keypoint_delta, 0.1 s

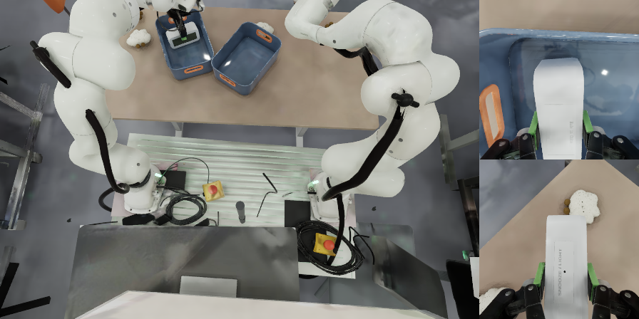R 299 871 835, 40 85 35, 65 0 -76, 47. L -247 983 840, 0 100 -1, 38 -1 -92, 47. Camera 1050, 1 97 26, 100 -1 0

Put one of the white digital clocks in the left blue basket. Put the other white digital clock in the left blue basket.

R500500500526500469474500530 L500504501485501537516500463
